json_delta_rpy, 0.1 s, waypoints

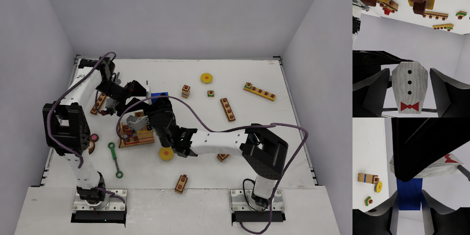R 326 63 228, 91 34 -22, 22 6 97, 32. L 330 129 218, -11 -75 -65, 98 4 -21, 66. Camera -167 21 965, 49 -1 -87, 0 -100 1

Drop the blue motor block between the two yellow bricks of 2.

{"right": {"position": {"x": -0.1, "y": -0.2, "z": -0.6}, "rotation": {"roll": 0.3, "pitch": -0.4, "yaw": -0.1}, "grip": 0.00}, "left": {"position": {"x": 1.4, "y": -1.4, "z": 3.8}, "rotation": {"roll": 0.2, "pitch": -0.8, "yaw": 0.0}, "grip": 0.27}}
